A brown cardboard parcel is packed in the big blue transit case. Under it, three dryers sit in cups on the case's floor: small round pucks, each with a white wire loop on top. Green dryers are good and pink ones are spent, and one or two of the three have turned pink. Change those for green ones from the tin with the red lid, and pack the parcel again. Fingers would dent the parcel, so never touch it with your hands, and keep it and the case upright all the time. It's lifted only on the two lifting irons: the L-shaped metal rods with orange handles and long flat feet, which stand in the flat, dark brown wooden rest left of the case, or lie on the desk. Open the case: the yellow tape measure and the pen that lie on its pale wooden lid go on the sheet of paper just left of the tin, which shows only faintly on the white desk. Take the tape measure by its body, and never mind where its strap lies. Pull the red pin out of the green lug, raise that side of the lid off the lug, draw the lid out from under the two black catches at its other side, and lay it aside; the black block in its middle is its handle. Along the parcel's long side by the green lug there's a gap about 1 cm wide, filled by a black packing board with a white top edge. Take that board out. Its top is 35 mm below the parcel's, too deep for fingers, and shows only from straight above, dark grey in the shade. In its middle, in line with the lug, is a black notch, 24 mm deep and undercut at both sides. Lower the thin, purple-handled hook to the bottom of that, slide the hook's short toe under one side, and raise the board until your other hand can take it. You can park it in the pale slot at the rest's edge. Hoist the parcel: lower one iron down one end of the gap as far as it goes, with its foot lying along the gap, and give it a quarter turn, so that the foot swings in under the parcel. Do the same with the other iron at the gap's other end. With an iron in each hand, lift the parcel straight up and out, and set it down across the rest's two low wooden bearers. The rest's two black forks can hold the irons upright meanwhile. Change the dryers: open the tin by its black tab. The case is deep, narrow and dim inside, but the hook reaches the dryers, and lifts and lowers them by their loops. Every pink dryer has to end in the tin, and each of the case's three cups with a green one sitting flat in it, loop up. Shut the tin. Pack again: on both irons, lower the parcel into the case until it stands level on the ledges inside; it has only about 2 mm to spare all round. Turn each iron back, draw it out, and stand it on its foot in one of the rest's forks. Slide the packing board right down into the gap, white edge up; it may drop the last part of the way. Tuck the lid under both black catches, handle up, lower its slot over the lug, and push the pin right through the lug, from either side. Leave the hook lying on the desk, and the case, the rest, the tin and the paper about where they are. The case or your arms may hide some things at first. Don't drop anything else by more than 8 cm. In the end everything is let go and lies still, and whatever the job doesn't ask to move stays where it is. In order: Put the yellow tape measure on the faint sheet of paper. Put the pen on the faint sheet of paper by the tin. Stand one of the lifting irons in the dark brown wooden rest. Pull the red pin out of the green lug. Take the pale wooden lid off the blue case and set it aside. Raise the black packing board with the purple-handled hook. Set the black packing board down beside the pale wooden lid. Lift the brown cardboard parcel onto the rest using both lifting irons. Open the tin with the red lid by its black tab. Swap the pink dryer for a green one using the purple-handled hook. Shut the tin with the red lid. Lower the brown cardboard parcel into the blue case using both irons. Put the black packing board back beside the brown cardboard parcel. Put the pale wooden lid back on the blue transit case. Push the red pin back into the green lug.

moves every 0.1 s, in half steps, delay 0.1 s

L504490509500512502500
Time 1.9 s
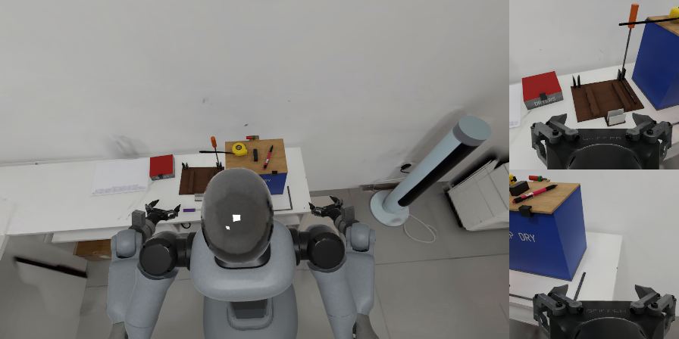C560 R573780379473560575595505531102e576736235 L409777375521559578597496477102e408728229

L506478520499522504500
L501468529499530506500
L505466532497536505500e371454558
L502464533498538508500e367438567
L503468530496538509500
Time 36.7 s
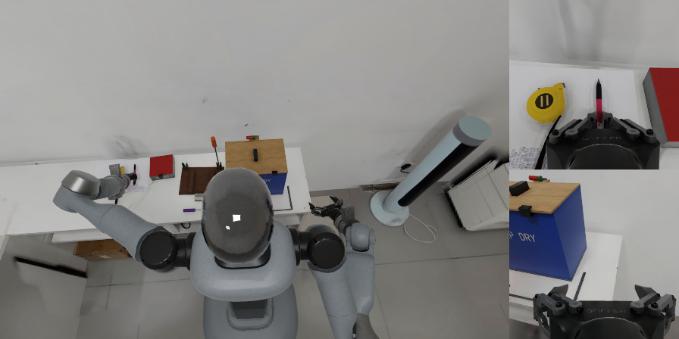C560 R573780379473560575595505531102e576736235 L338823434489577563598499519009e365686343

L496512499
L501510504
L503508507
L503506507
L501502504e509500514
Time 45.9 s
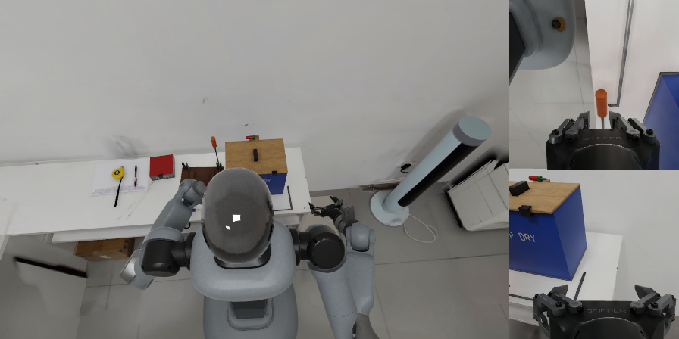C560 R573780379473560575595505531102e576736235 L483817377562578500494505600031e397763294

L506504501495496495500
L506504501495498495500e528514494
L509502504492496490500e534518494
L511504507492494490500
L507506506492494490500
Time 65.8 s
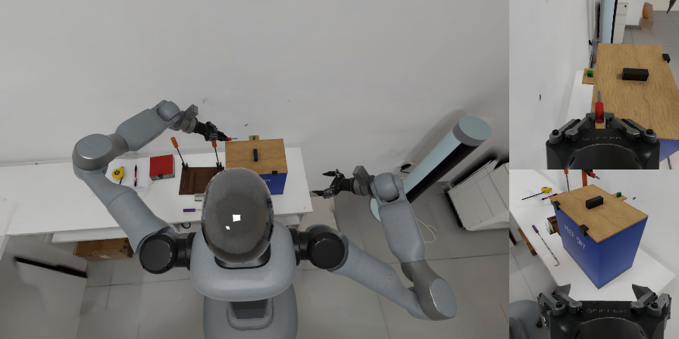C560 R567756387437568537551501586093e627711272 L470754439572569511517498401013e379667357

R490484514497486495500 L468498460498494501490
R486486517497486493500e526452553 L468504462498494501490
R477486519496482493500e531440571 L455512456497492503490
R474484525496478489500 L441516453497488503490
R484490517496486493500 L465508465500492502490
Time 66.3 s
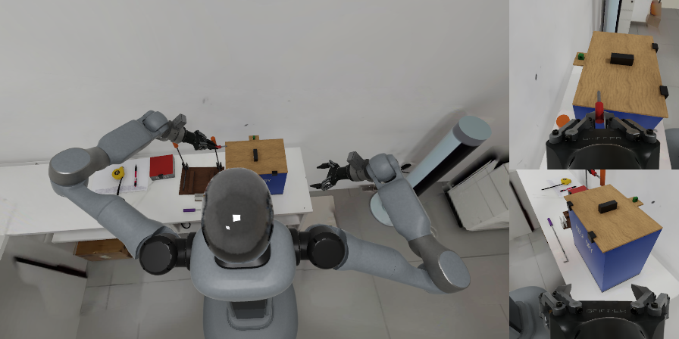C560 R562752392436573524536501593093e635699288 L458755429569571515524497403013e368667343

R470490522497486495490 L465514467500494502490
R456492531499484498490 L452524466500494502490
R448490537499482496493 L441532463497490503490
R467496527499490498500 L461520474500492502490
R463500526502492500495 L465520475500494500490
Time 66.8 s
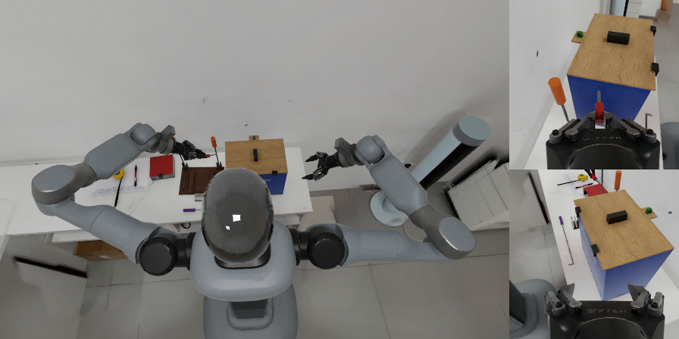C560 R552749399436575516525501597084e637687307 L447760421566572519531497405013e361670331

R451506532501492504495 L453530472502492500490
R441506533501490504500 L444538468502490500490
R462508524501494502500 L465524475500494500490
R462508522500492502500 L466524478500494498490
R450508529499490504500 L456532475505490497490
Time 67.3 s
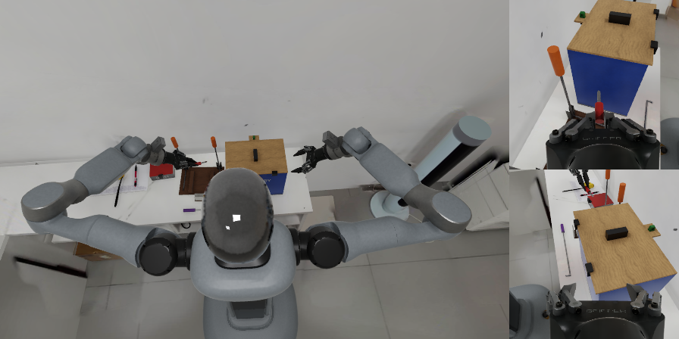C560 R540749406431572512518500598079e634678322 L436767415565572524536499407013e356676319

R440510535501488502500 L446546467503488497490
R459510525502492500500 L467530474501494496490
R459510525500492500500 L466528478503492497490
R448510531500490502500 L456536475505490495490
R438510535500486500500 L448548467503488495490
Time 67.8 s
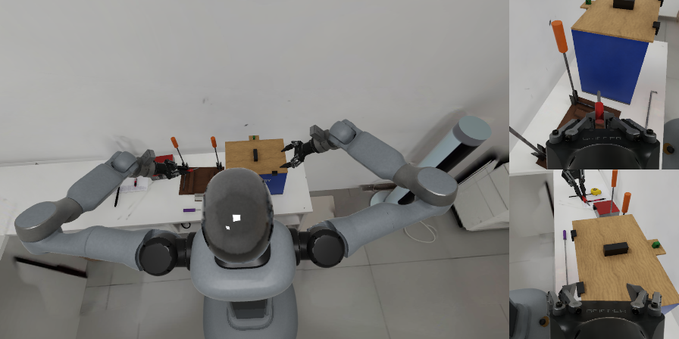C560 R527751413429570506509500600079e628673338 L425776409565569532543501410013e353683307

R460508523500492500500 L464532479503490497490
R457508525500492500500 L461532483503490497490
R448512531500488500500 L456538479503490497490
R436510534500484498500 L443552472501486496490
R459508525500490498500 L461534483500490498490
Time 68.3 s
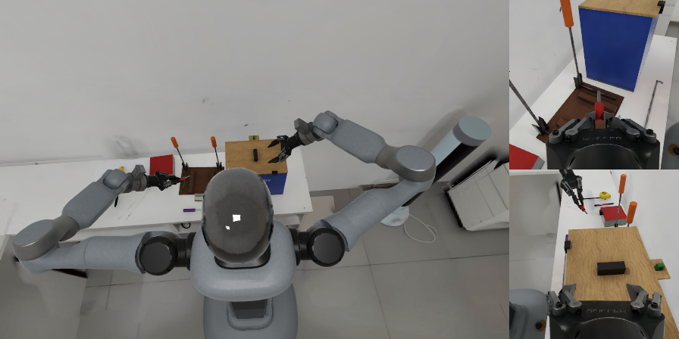C560 R514754420429571499498500600079e619670353 L414785403564565540551503414013e353688297

R471506518500494500500 L459534482498490500490
R474506514500494500500 L452538485500488498490
R470506515500492500500 L440552478498486500490
R478502513 L457536484498490500490
R492502508 L458536486498490500490
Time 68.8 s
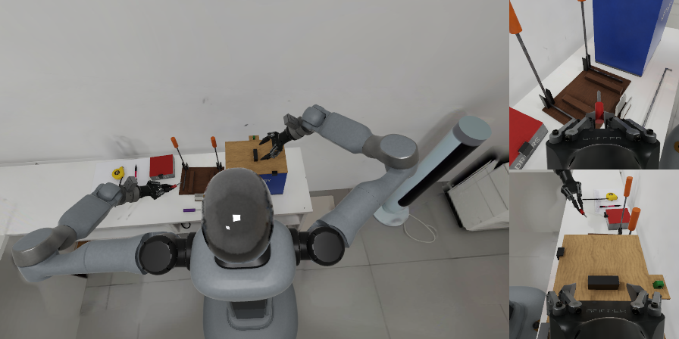C560 R507755424429571495493500600079e612670362 L403795399561565545558502419013e353689294

L452544485498488500490
L443556480496486501490
L460538488498490501490
L463542489498492501490
L461552491498490501490
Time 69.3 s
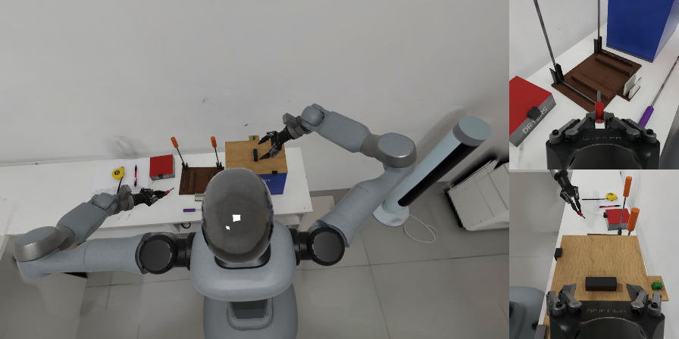C560 R507755424429571495493500600079e611670363 L393804396557565550565501424013e353688298

L453566483495490503490
L467548484495492503490
L478544491495496503490
L488542497
L487542495497498503490
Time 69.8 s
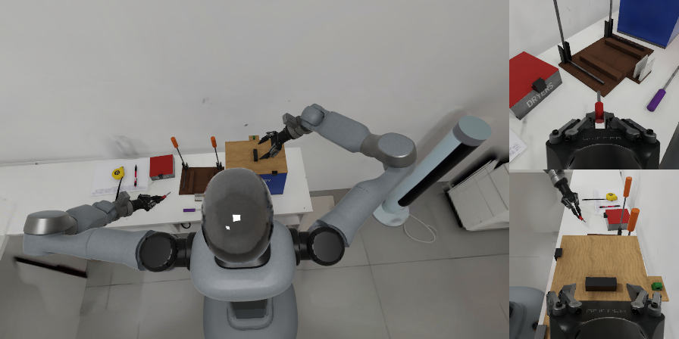C560 R507755424429571495493500600079e611670363 L387816395554566552569499428013e354686311

L486536490
L491526494498496500490
L494522499
L495516503
L497512503
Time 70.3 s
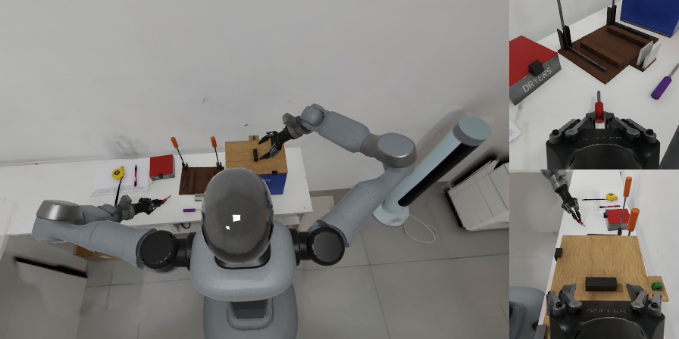C560 R507755424429571495493500600079e611670363 L386823393553568551571499429013e356688320

L498512501
L498512501
L497510503
L497510503
L497506503e505500515
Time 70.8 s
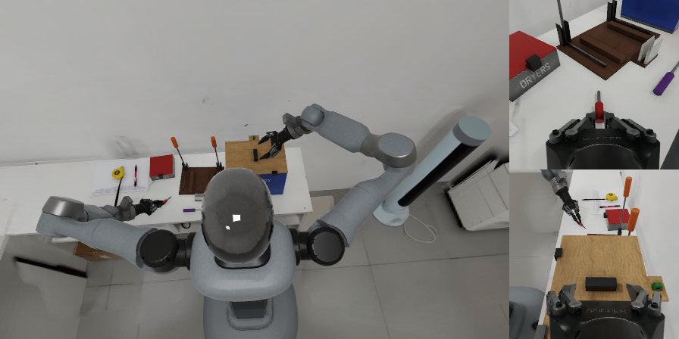C560 R507755424429571495493500600079e611670363 L386826393553568551571499429013e357689324

L498502501e504498511
L496500501
hold
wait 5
R494512499 L500500500500500500521
R488524499 L500500500500500500521
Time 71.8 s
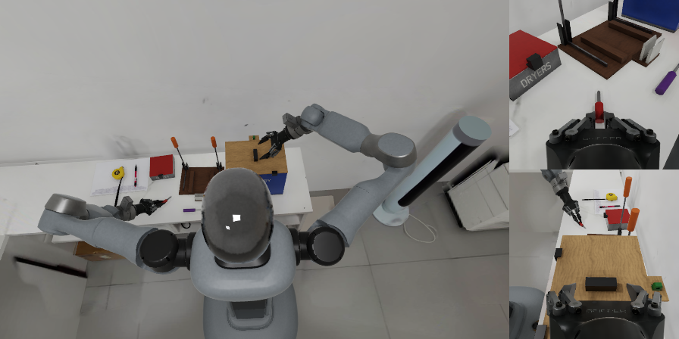C560 R506756424429571495493500600079e611670363 L385826394552568552571499430015e357689325

R492520498 L500500500500500500518
R494516501 L500500500500500500506
R493518503
R492520500
R496516499
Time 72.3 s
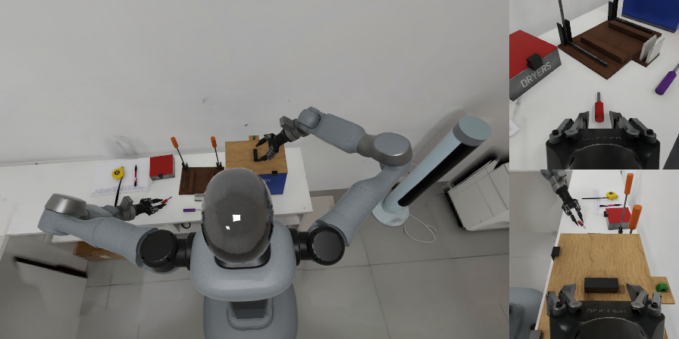C560 R504760424429570495493500600079e609672365 L385826394552568552571499430033e357689325

R496512499
R496512499
R496512499
R496512499
R498510501
